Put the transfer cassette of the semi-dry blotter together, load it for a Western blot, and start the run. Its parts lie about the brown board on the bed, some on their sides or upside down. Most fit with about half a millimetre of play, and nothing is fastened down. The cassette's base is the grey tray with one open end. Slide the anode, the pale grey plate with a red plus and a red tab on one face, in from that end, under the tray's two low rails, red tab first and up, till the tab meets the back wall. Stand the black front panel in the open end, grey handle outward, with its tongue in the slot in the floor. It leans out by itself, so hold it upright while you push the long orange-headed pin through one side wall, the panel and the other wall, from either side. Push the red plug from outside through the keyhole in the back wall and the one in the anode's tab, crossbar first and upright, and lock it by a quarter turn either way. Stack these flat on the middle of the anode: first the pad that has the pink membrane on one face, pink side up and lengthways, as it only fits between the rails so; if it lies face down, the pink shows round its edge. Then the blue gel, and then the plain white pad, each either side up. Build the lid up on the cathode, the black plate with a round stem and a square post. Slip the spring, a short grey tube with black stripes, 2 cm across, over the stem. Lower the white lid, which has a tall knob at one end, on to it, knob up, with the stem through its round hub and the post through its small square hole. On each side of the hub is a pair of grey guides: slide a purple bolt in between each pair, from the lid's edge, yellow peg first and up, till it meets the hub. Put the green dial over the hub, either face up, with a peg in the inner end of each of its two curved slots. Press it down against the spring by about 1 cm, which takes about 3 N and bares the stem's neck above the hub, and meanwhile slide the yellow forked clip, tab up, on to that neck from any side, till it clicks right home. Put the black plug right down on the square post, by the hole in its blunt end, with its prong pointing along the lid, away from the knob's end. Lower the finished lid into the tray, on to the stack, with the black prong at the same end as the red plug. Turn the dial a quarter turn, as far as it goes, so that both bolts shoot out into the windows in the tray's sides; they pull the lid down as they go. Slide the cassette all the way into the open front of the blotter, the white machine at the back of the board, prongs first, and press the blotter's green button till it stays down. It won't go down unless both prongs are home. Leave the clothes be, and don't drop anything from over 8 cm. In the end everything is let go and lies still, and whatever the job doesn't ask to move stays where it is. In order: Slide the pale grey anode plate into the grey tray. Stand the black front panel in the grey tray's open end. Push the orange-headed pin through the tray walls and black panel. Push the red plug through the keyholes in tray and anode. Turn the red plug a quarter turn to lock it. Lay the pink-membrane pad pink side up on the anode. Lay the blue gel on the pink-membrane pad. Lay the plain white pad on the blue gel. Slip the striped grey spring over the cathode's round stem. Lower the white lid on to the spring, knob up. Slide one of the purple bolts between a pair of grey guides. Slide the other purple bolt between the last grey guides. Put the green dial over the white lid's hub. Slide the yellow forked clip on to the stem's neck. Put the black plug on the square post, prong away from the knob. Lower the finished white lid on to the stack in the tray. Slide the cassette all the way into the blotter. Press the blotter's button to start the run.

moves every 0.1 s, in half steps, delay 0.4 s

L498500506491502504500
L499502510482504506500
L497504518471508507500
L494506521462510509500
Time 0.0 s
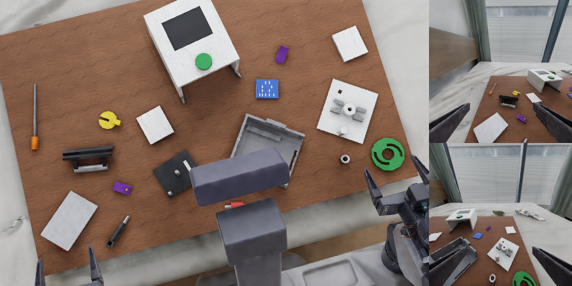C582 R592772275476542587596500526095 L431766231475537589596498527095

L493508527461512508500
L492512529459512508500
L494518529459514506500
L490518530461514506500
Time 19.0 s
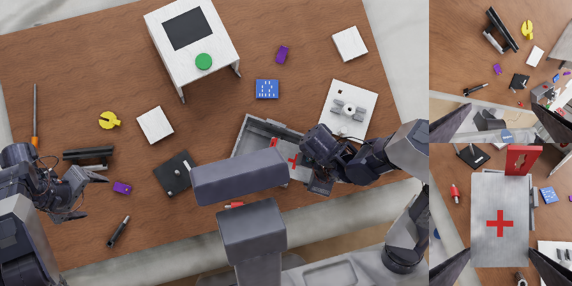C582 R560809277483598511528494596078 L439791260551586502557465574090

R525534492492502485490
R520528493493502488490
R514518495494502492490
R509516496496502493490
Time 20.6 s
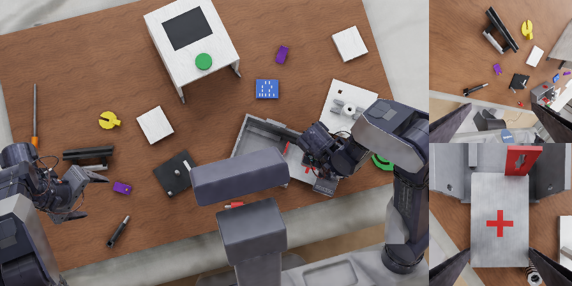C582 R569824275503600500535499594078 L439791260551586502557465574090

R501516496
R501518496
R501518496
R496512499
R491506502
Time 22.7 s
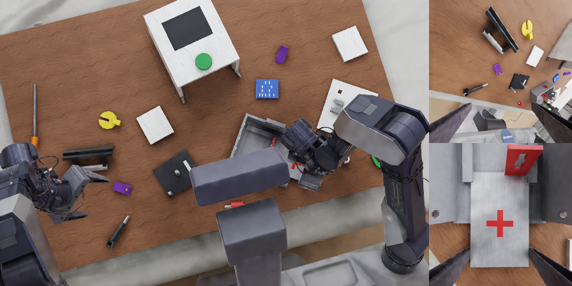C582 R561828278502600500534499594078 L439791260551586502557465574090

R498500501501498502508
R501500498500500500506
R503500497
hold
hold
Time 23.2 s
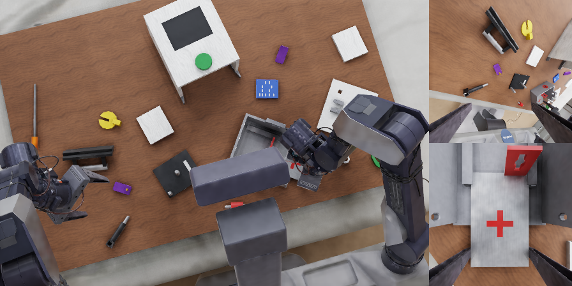C582 R561828279501600501534498594083 L439791260551586502557465574090

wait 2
R498492501
R495486503
R490482506
R487480509
R475488516501500502460
R460496525502500501460
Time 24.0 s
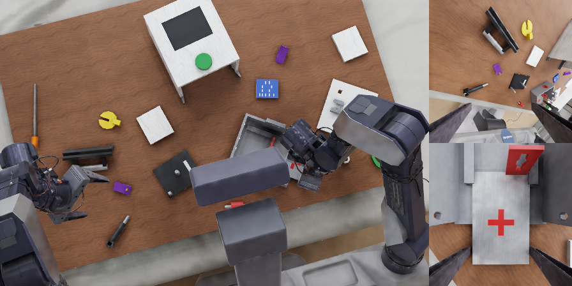C582 R561827278502600500534499594086 L439791260551586502557465574090

R448500532502500501460
R444502531500500500460
R442504532500500500460
R442504532500500500475
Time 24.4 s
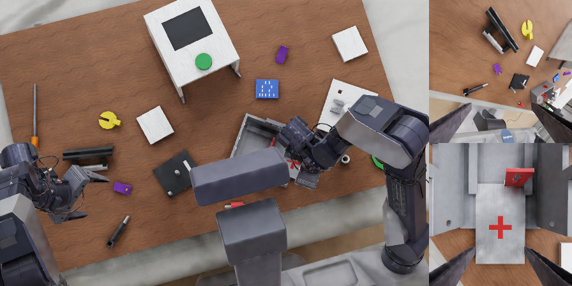C582 R558824280501600500534499594062 L439791260551586502557465574090

R449504528500500500495
R458504524
R462504517
R463502515
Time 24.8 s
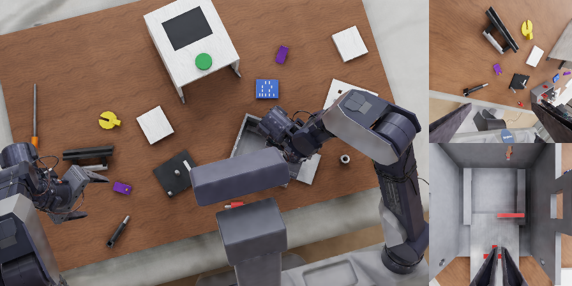C582 R546824287501600501534499594000 L439791260551586502557465574090

R463502513
R463502513
R463502513
R463502515
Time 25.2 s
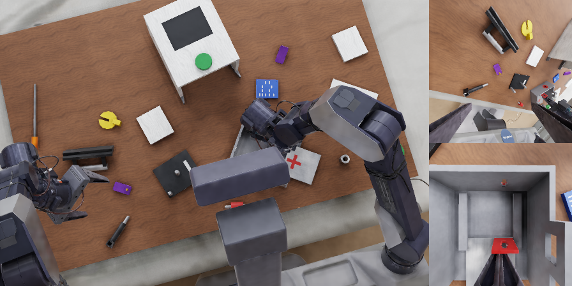C582 R539824291502600500534499594000 L439791260551586502557465574090

R461502514
R461502514
R464504511
R468504510
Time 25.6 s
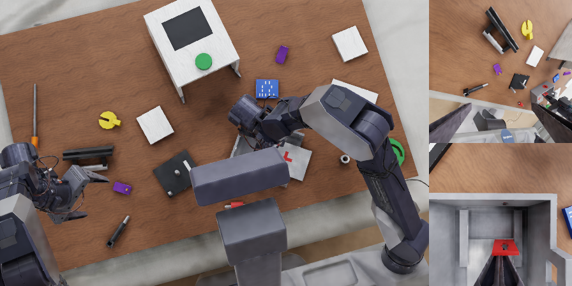C582 R533824293502600500534499594000 L439791260551586502557465574090

R475502508
R480502507
R481502507
R481502507
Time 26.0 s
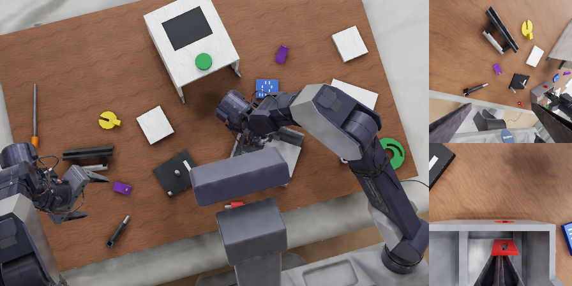C582 R526824296501600500534499594000 L439791260551586502557465574090

R486502505
R486502505
R486500505
R486500505
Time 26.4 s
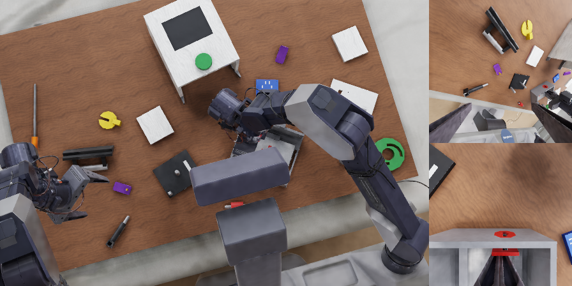C582 R523824296502600500534499594000 L439791260551586502557465574090

R491500504
R491500504
R493500502
R493500502
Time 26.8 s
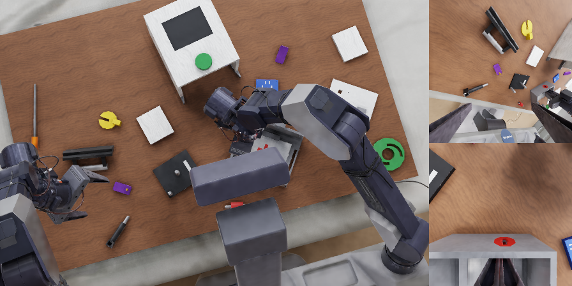C582 R522825297502600500534499594000 L439791260551586502557465574090

R493500502
R495500503
R495500503
R496500501
hold
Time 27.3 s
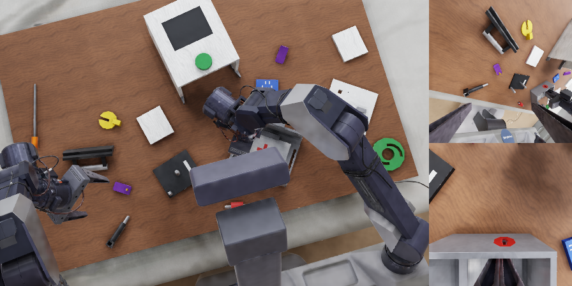C582 R521825297502600500534499594000 L439791260551586502557465574090

hold
hold
R509482496 L499500502503492503500
R518462494 L499502504507484504500
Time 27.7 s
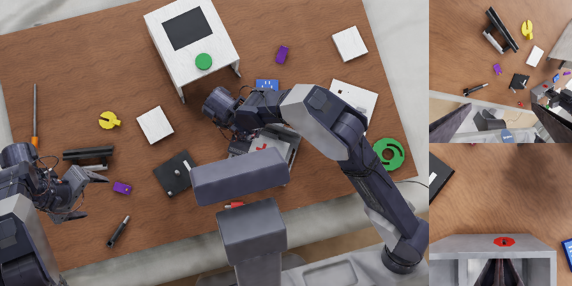C582 R521825298502600501534499594000 L439791260551586502557465574090

R537446493 L496504507511476507500
R552438493 L493508511512472509500
R541458494 L497504505509484506500
R546462500 L495506505507486504460
R561464498 L490512514507480506460
R575458497 L490516514508478508460
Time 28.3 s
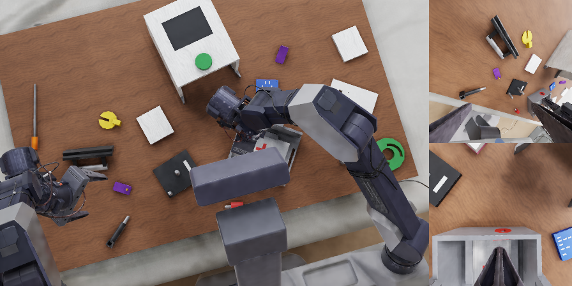C582 R524818297501600501534499594000 L438792262547588512548463580090

R575454499 L490518516509480506460
R575456499 L490518516509482506472
R575458499 L487520517509480506488
R550472499 L495512509505488503500
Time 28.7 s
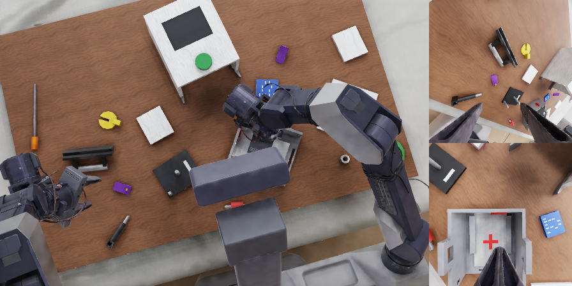C582 R533812296502600501534499594000 L436794264541588523538461584051

R552472498 L495516509505488503500
R566472495 L489520518507482506500
R578464496 L489526518507480506500
R552472498 L495520509503488503500
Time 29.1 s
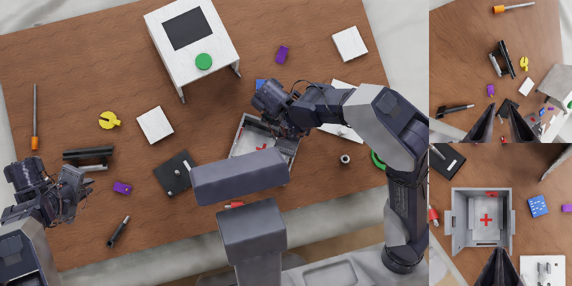C582 R545804296501600501534498594000 L434798268533588533529457586017

R553474496 L495522509501488502500
R564474494 L489526518505480505500
R571470496 L489528518507480506500
R547478496 L498522506501490502500
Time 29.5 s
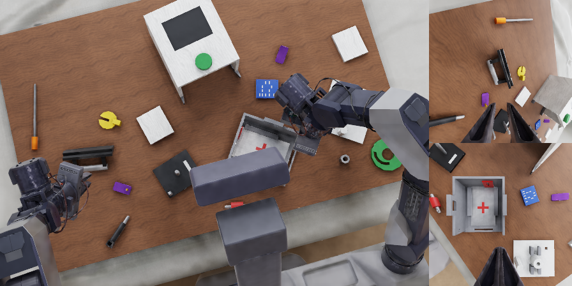C582 R556799296501600501534498594000 L432800271525587542520453586017

R539484494 L495524509503486503500
R539486494 L491526516507480506500
R541486494 L494530513505482505500
R526488495 L500522506501490502500
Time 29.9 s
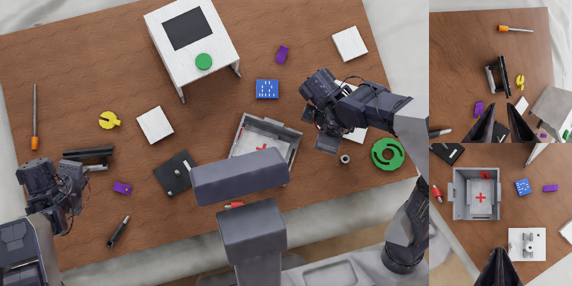C582 R566794296501600502534498594000 L430804275516586548511450586017

R517494492 L501520504501490502500
R508500492 L498518506503488503500
R508502492 L500520506501488502500
R506500493 L499520504501488502500
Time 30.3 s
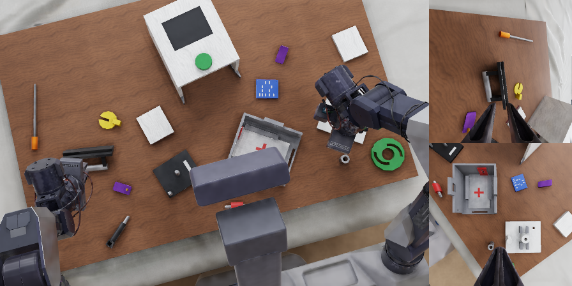C582 R571792296501600502534498594000 L428807278507584553503446584017

R506500493 L501516504502492501500
R503500497 L501516502501492502500
L498516506503488503500
L502514501500492500500
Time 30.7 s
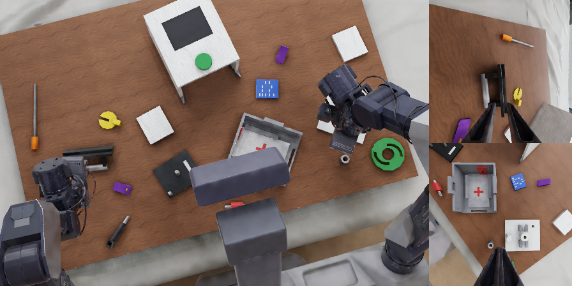C582 R572792296501600502534498594000 L427810280500583556497444583017

L503512497
L501506496
L501504498
L501504498
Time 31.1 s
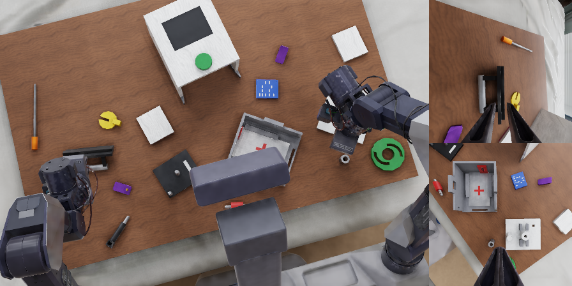C582 R573792295501600501534499594000 L427812281495581558492441581017

L501504498
L501504498
hold
hold
hold
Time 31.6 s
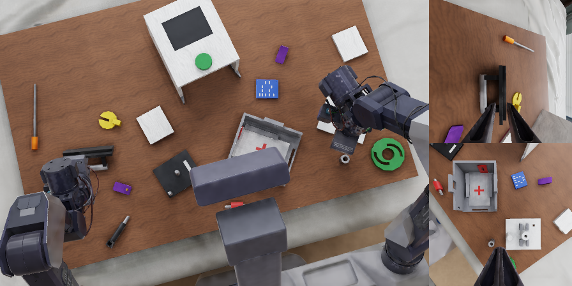C582 R573792295502600501534499594000 L427812281495581558492442581017

hold
L498514508501500502500
L496524514
L497524510
L499518510
L498514514
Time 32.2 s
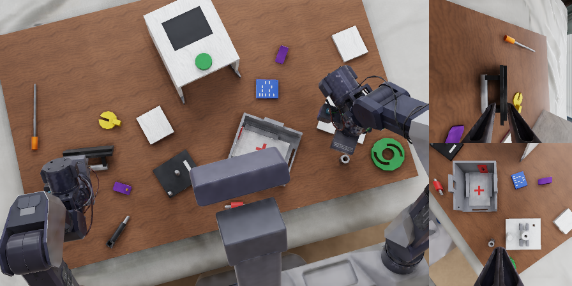C582 R573792295502600501534499594000 L427813281494581558492442581017

L498514514
L499514512
L497510510
L497510510
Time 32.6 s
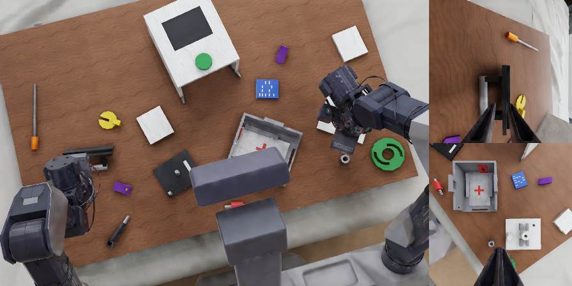C582 R573792295502600501534499594000 L427817283494582557492442581017

L499510512
L499510510
L498504506
L499500504
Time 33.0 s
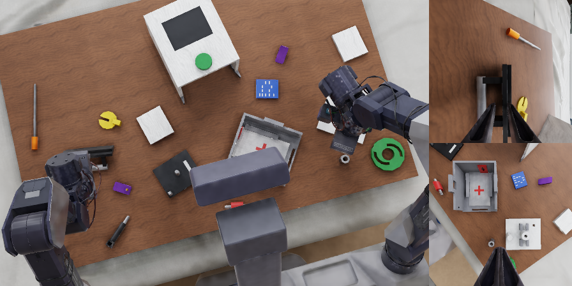C582 R573792295502600501534499594000 L426820285494582557492442581017

L499498504
L499498504
L499498504502500501483
L499498502500500500483
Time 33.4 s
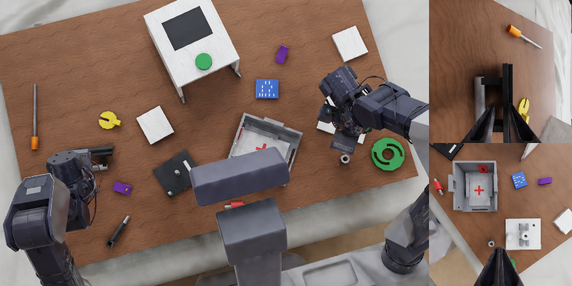C582 R573792295502600501534499594000 L426821285494582557492442581017

L500500500500500500494
L500500500500500500494
L500500500500500500494
hold
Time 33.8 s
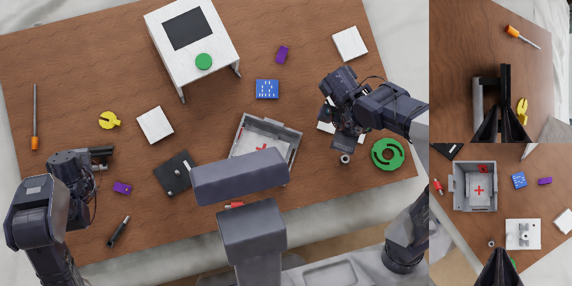C582 R573792295502600501534499594000 L426821286494581558492442581007

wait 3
R498492499497508503500 L500480500
R496484501495518505500 L502460501501500498494
R488478505492528506532 L524446511501492488494
R480474507490534508532 L542438528504484478494
R475480508490530508523 L562448533503488480494
R473486507492524508505 L565458534504490485494
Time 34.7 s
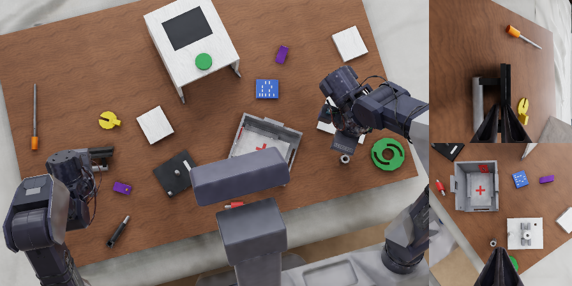C582 R573791294501600498537501593000 L426820285494583556492444582007

R474488505492522506500 L572464532504492485494
R482492506495512503500 L548474521503496490494
R476494506495512505500 L548478521503498490494
R468494504492520506500 L557478526503494490494
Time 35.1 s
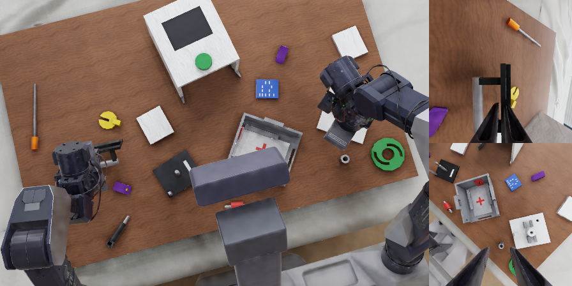C582 R568786295493599492558511581031 L436811289499584555475447581007

R463494507492522506500 L575476530503494488494
R474496503495512505500 L553484520503498490494
R472498505495512505500 L551486518500498492494
R464496505493520504500 L558486522499494489494
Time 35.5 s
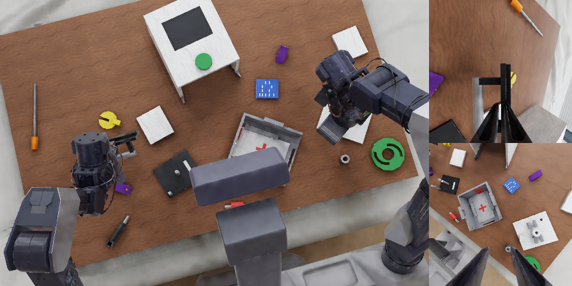C582 R564785296490599489566515573031 L445808292502584555469449580007

R455498506492520506500 L577480531501496488494
R470500504495512505500 L551488520502498492494
R467502506495512505500 L551490518500496492494
R459500508494520507500 L561488520499492489494
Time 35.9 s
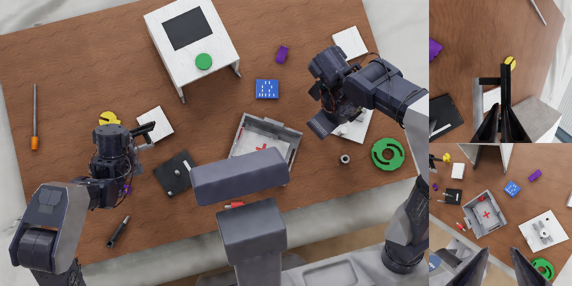C582 R559784296485598486575521563031 L455805296505583555462451578007

R450500507494522507500 L577482529502494486494
R465500505497512503500 L553488518502498492494
R463502507495512505500 L549490517500498492494
R455504506492520506500 L558490522499492489494
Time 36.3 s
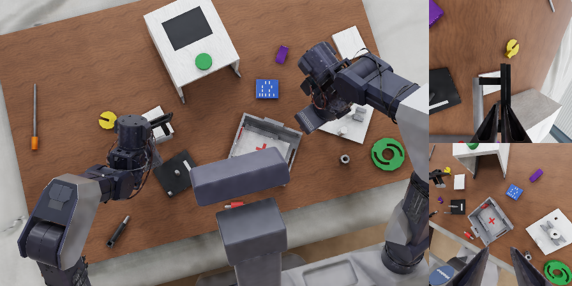C582 R551783297478596483582527550031 L468803301508583555454454576007

R448506507492520506500 L575484529502492486494
R464504505495512505500 L553490518501496490494
R459506508494516507500 L552492516499494487494
R444508508492524508500 L558490522498488483494
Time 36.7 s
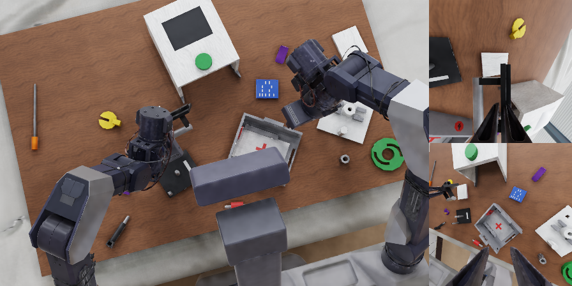C582 R544783299473595482587532537031 L479800305511582556448457574007

R448508507494520507500 L560486524500492484494
R443512505492522506500 L540494513500494485494
R431514508489530510500 L523496508500492485494
R423520508489532511500 L513496506501494490494
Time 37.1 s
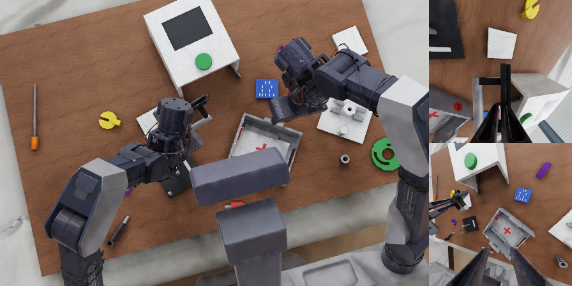C582 R535784300467593482590537523031 L490799309516581556439463570007

R428524507487534509500 L509492506503498495494
R434524505487532509500 L505494503
R441524503487530509500 L503494503
R463518498492518506500 L502494501
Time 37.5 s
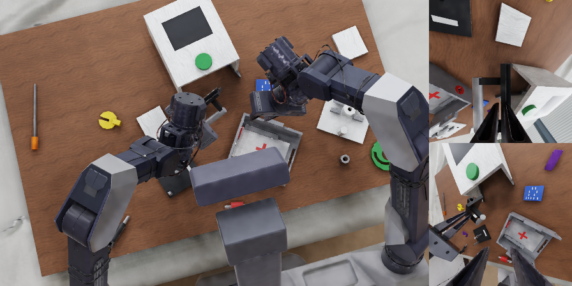C582 R525786302459590484591542504031 L495799310519581556434468568007

R472520497493516504500 L502496501
R471518499492522506500 L501494502
R471518499492520506500 L501494502
R485514496495510503500
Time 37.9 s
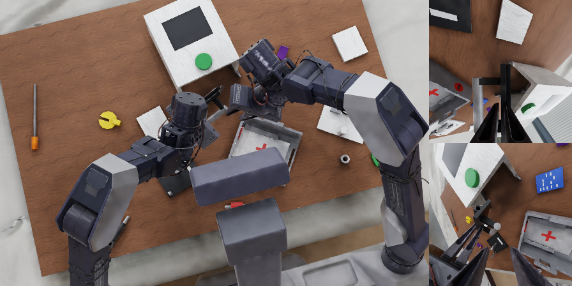C582 R512790303449585487585547479031 L495798311519580557433468567007

R488512499495510503500
R486512498495514505500
R486512498495512505500
R489514495495512503500
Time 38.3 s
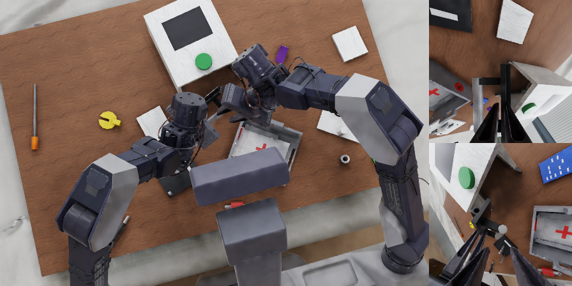C582 R508793304445583490580549466031 L496798311520580557433469567007

R492508498498508501500
R493510496498508501500
R492512500495512503500
R495510497496508501500
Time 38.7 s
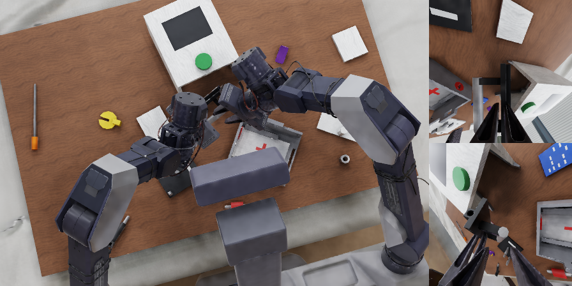C582 R505795304442581493575550456031 L496798311520580557433469567007

R499506498
hold
hold
hold
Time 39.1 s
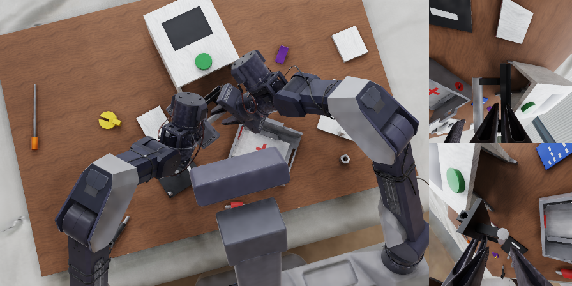C582 R504796304440580494571550451031 L496798311520580557433469567007

R492514500501502502500
R485526500
R490528497
R490524497
R488518499
R485514500
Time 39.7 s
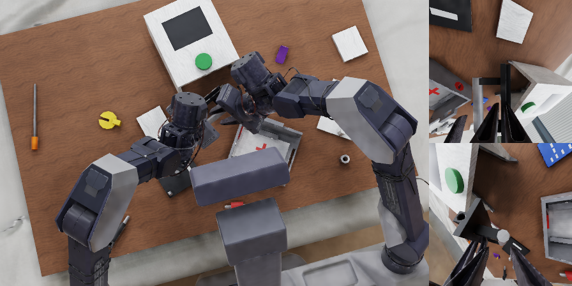C582 R503798304439579495570551450031 L496798311520580557433469567007

R487514501
R489508501
R489510501
R487510501
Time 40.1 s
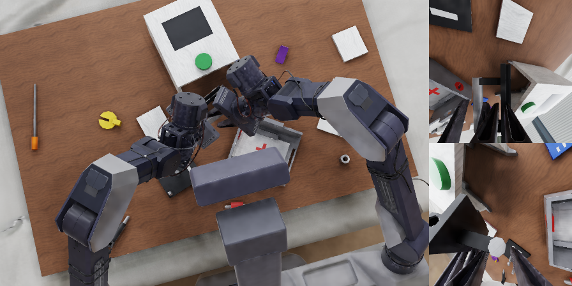C582 R501803304440580494571550450031 L496798311520580557433469567007

R489510501
R494506500
R496500501
hold
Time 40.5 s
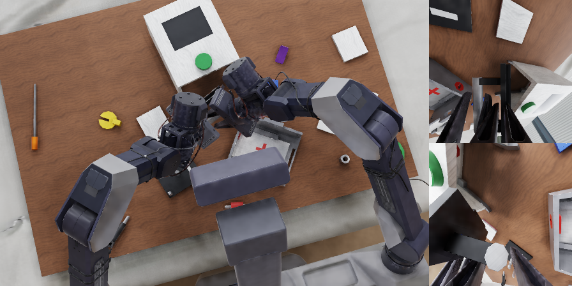C582 R500805304440580495571550450031 L496798311520580557433469567007

hold
R498498501502500501468
R498498501502500501468
R500500500502500501482
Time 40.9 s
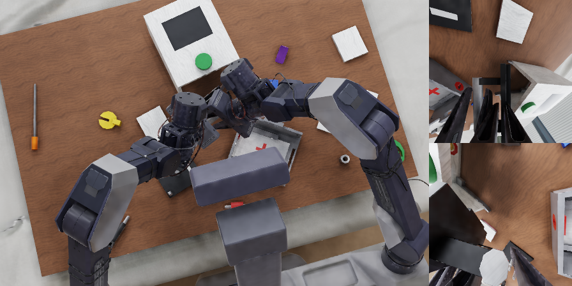C582 R499806303440580494571550450031 L496798311520580557433469567007

R500500500500500500486
R499500502500500500485
R500500500500500500485
hold
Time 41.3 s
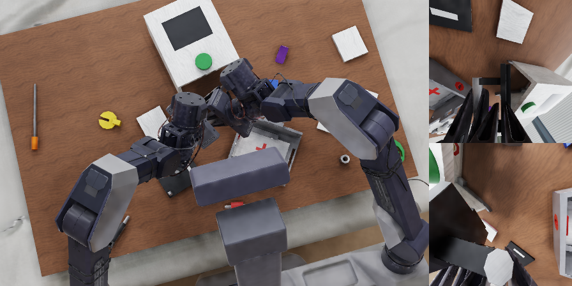C582 R499805304440580495570550450015 L496798311520580557433469567007

hold
hold
hold
L500500500500500500514
L500500500500500500510
L500500500500500500507
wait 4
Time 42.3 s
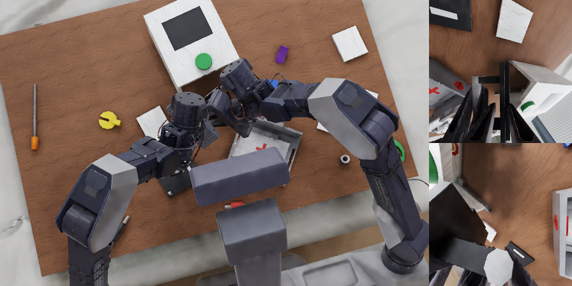C582 R499806304440580495571550450015 L496798311520579557433469567017

hold
L495488488
L490470477
L487460472499504502500
L486458474501506504500
R507472498494494500490 L475470469499516512500
R514444495489488501490 L465478462495526517500
R528430497486488505490 L453484458496524515500
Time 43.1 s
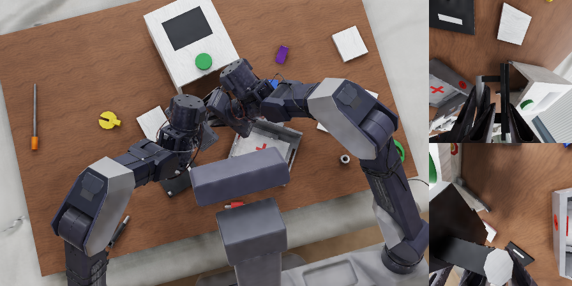C582 R499806304440580495571550450015 L495794308521580557434469568017

R541432494486488505490 L449488459499520512500
R551442487485486500490 L443494458496520514500
R529462493491492502490 L463494476498510508500
R536476491491494502490 L459494475498508506500
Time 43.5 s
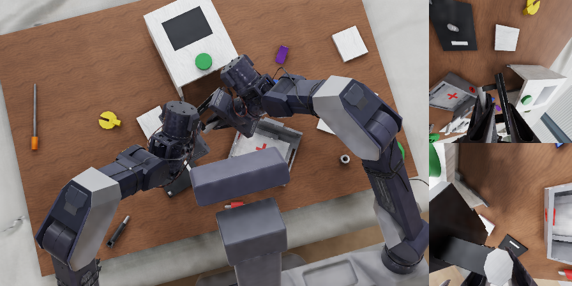C582 R501798301440579485574547451015 L490789301522583552448464578017

R553484479487490501490 L450500462497514510500
R569484473485488500490 L437500456499516512500
R548486482490494499490 L456496470500510508500
R550494482490494499490 L454498469498508508500
